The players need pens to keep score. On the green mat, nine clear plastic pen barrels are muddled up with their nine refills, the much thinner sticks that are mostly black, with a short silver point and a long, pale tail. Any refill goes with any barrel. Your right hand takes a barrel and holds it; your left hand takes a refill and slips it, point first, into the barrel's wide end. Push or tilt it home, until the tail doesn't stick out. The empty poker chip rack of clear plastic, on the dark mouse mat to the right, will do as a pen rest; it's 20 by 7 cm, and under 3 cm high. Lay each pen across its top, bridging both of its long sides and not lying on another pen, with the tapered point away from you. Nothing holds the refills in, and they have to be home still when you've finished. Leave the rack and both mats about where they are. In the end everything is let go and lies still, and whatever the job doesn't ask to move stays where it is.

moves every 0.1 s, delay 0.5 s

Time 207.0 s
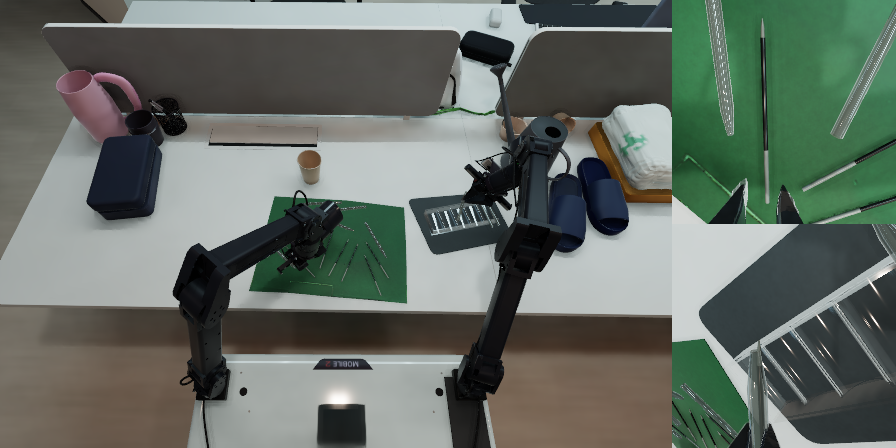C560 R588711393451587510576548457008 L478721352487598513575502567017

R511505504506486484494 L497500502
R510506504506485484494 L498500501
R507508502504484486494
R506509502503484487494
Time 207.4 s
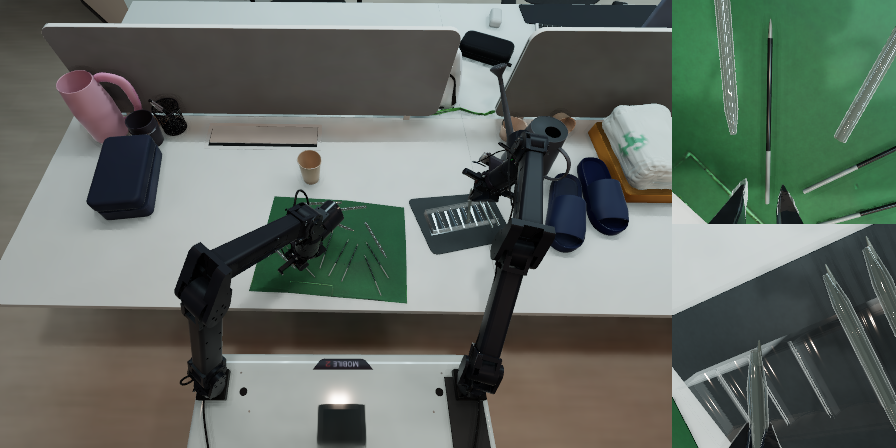C560 R595715395468594509590533473008 L478721351486598512573502568017

R504507500501485489494
R503505500500486490494
R503503499500485492494
R503503499499484493494
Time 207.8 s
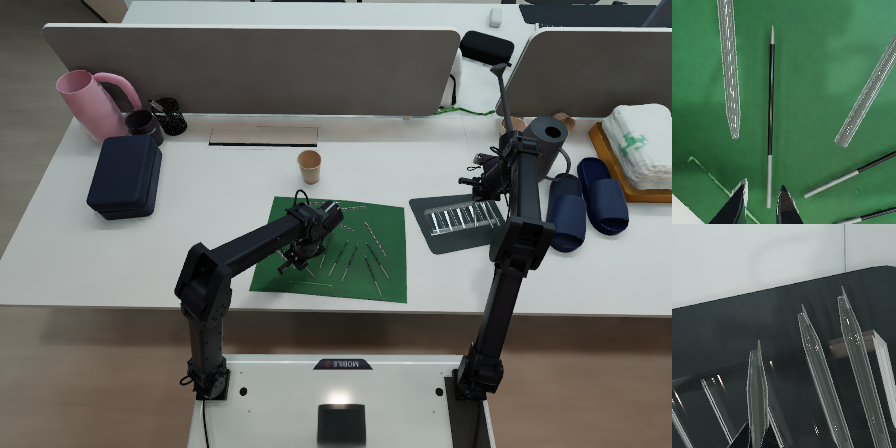C560 R599719397485598512598516492008 L478721352484598513573503569017

R502503498495489497494
R501504498492495499494
R500509494491499501494
R499511491492500501494
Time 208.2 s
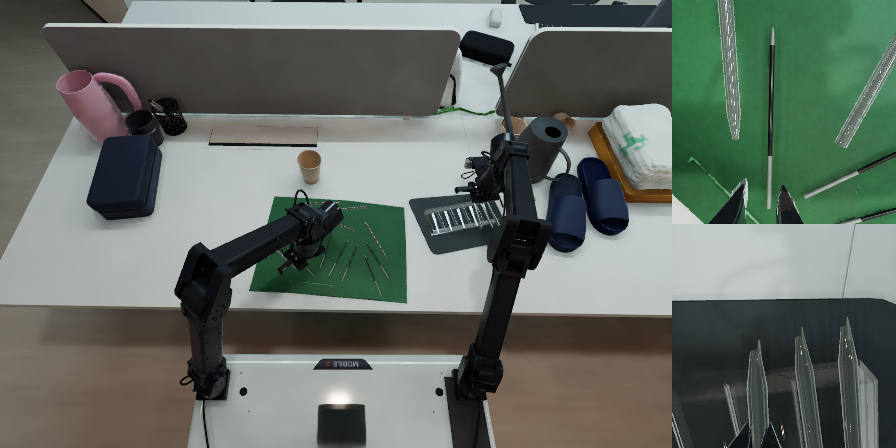C560 R600723398495599513599503511008 L478721352484598513573503569017

R499505493496500501494
R499502494
R499501495
R499501495
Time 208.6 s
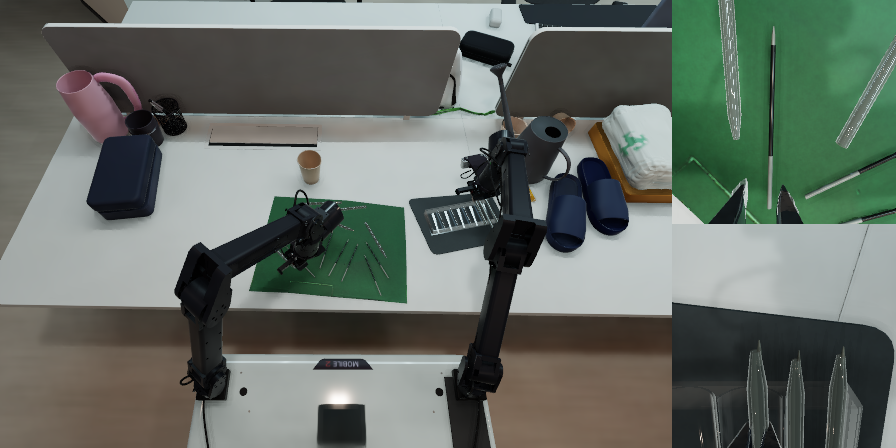C560 R601724400498599510597500522008 L477721352484598513573503569017

R499501495
R498501495
R498501495
R499501495
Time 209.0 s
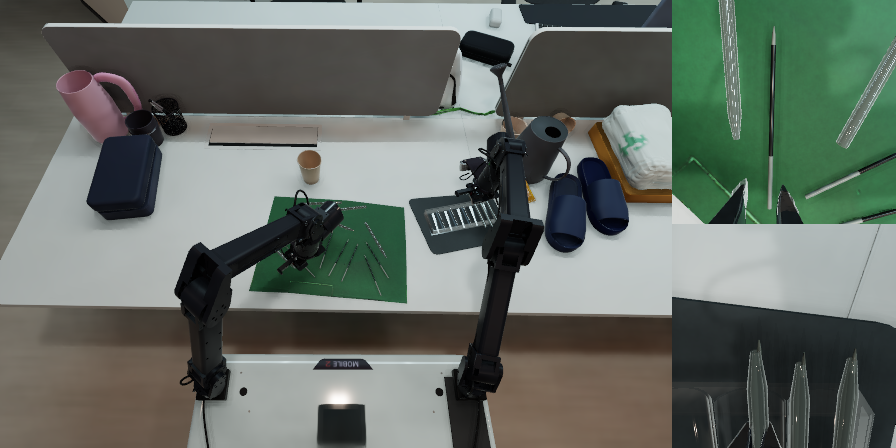C560 R601725400498600507597501523008 L477721352484598513573503569017

R499501495
R499500496
R499500498
hold
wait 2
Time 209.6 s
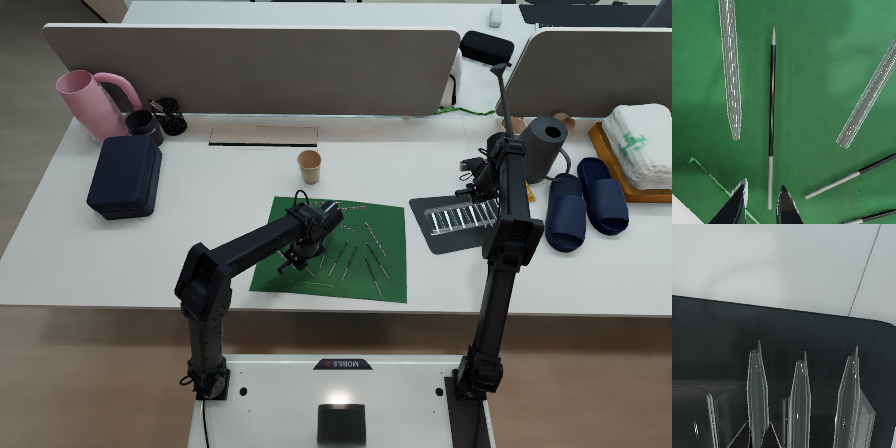C560 R601725399497600507597501523008 L477721352484598513573503569017

hold
R500501501500500500514 L497510505500501500500
R500501501500500500506 L493520510
R501494498 L493524510500502500500
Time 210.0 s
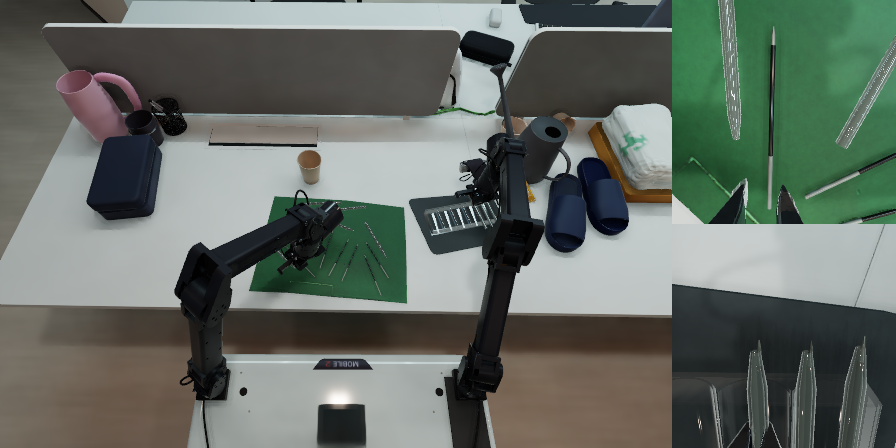C560 R601725398497600505597502523008 L477721352484598513573503569017

R502487496 L495524508
R503477491 L499519505
R504470489 L501516503
R493471490 L501512501
R482477492501498500500 L500510500
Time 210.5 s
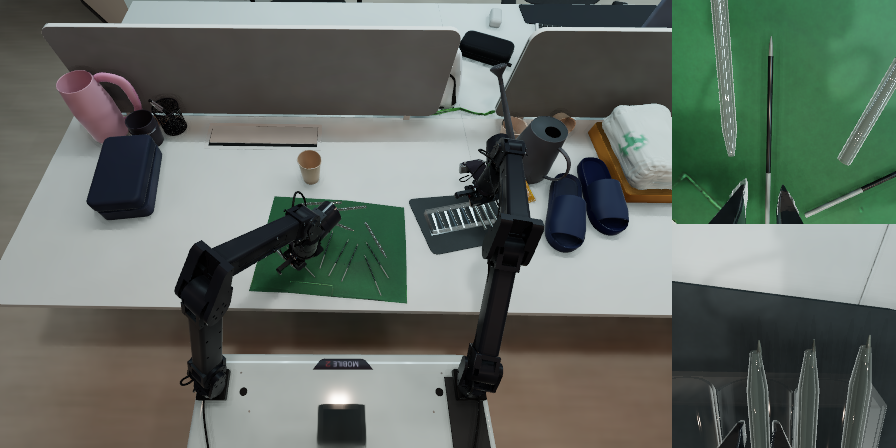C560 R601726398497600504597502523015 L476725354484598513573502569017

R473483494501493500500 L500507500
R471487494501488499500 L501505500
R472489495501486499500 L501503500500501500492
R473490496502485499500 L500503500500501500492
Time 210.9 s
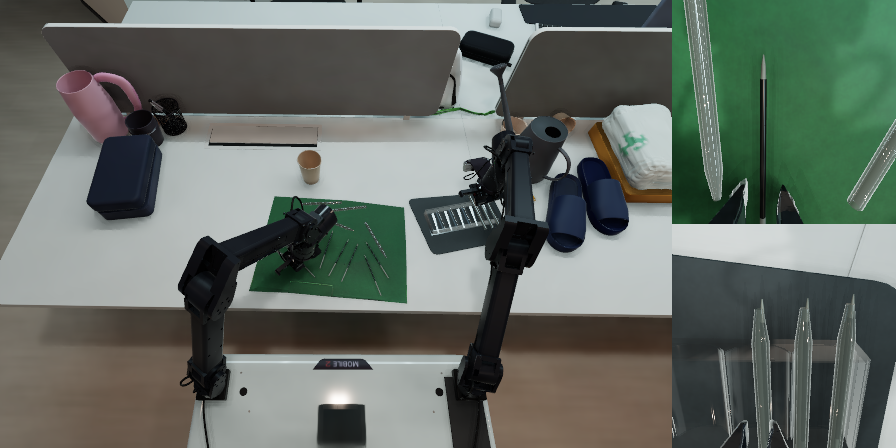C560 R602719394497600504597502522013 L475731355484598514573502568017

R484492498502467498500 L500502499499501501486
R495494501503449497500 L498502498498501501491
R502496501503441496500 L500488494499504500500
R502497501503441496500 L503473490500508499500
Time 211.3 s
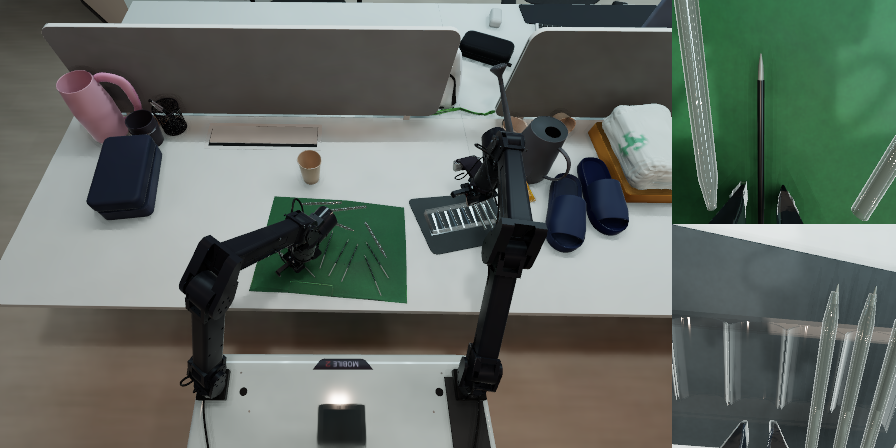C560 R594714391496600503596503529013 L475733355485598514574502568017

R502497501503456497500 L503472492501507499500
R502496502504453497500 L508473489502512497499
R501495502504444496500 L509475485501518496499
R488493499503451497504 L511474481502522495499
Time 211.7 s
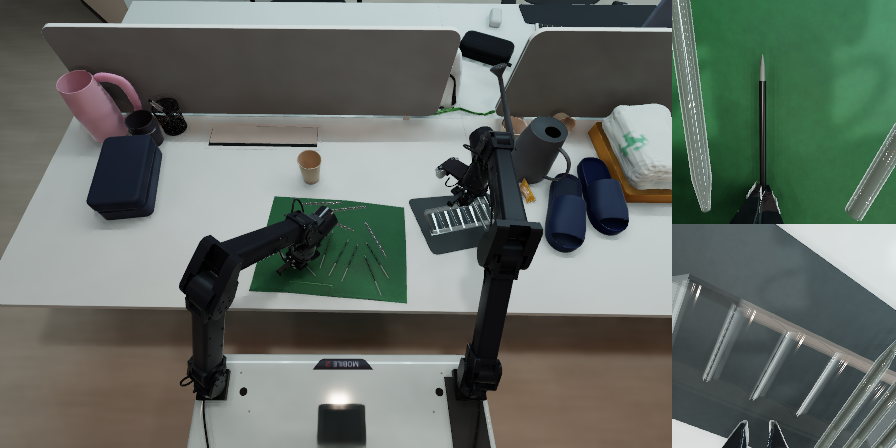C560 R586713390496600502572501570013 L475732356485598515574501567002

R474492495502464498500 L512476480502522494499
R464491493501473499500 L512481481501522494499
R464491493501476499500 L513483484501522493499
R466493493501478499500 L511487487501523493499
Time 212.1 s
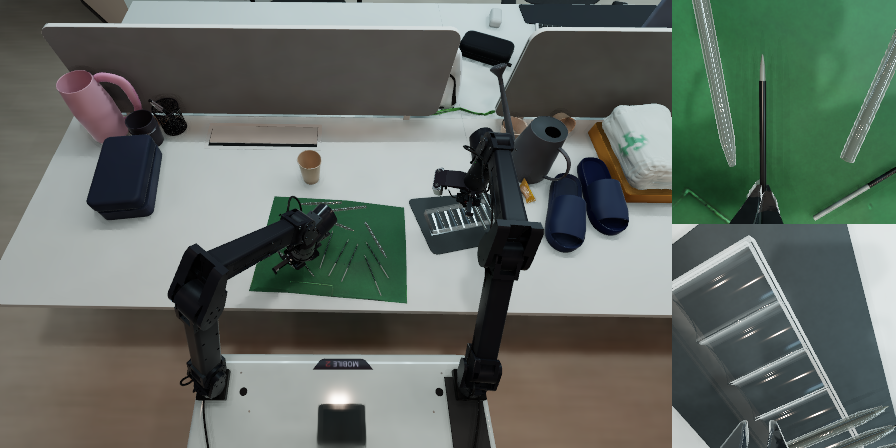C560 R587713390496600502518499598013 L476723352488598518581499558002

R467493491500478499500 L511488488501523493499
R466493491500477499500 L510490490501523493499
R466494491500477499500 L510491490500523493499
R466494491501478499506 L509493492500523492499
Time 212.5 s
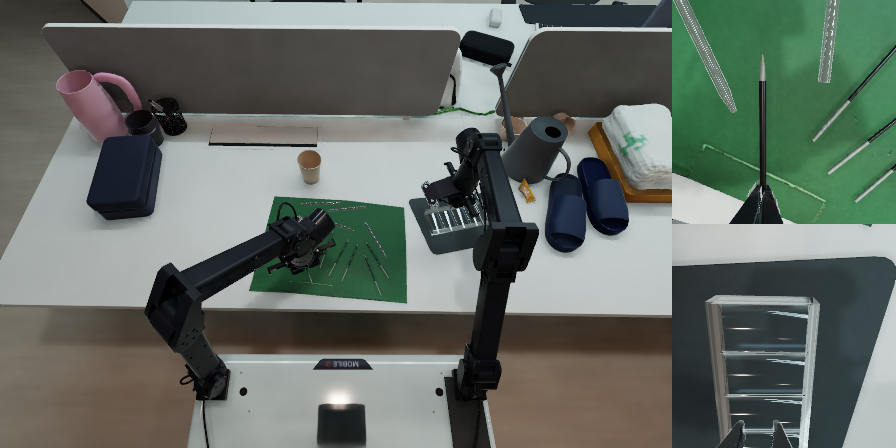C560 R577711388496600501473498596017 L479715345500598522593492535002

R466495491501478499506 L508493493500523492499
R467495491501478498500 L507494495499523492499
R467496491501478498500 L507494496499523492499
R467496492501477498500 L507495496498523493499
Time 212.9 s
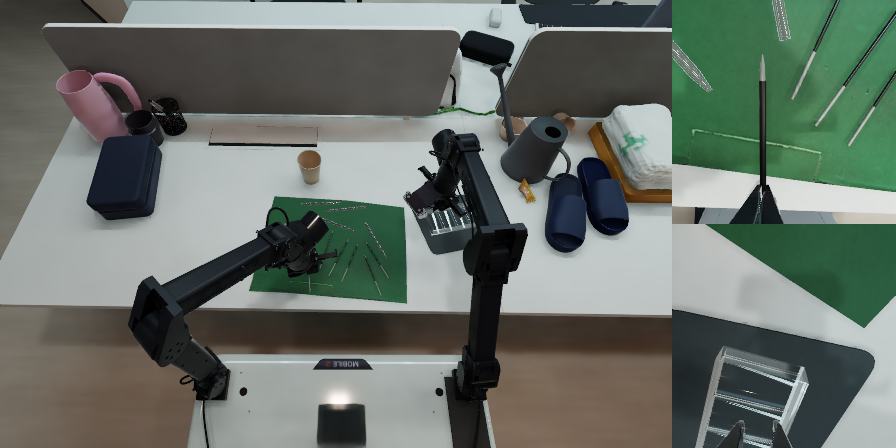C560 R564710385495600499447498585017 L482711341513597520599485509002

R467497492501477499500 L506495495498523493499
R470500493500478498500 L506495495498524493499
R474501493500478498500 L506496495497524493499
R486501496500486498500 L506496496498516494499
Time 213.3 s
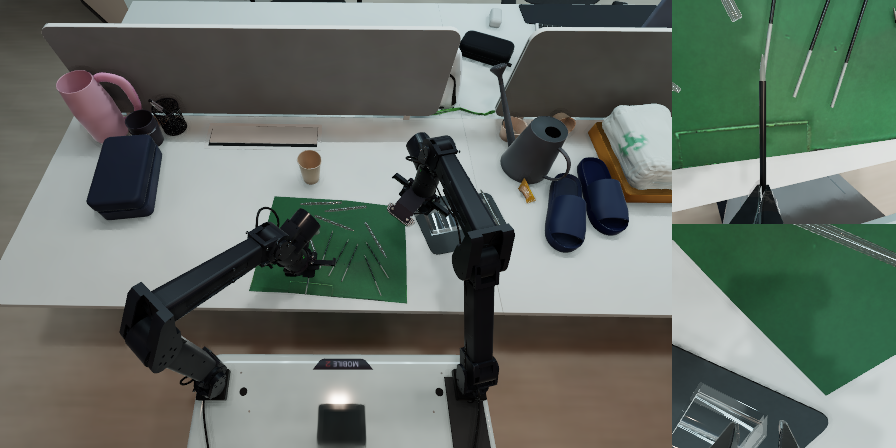C560 R550709381496600499426498567022 L483709338525596514596477483002

R489500497500485499505 L506496496497515494499
R488501498500483499505 L506495496496518494499
R490501497500486499500 L506496497497514495499
R491501497501485498500 L505496495497516495499
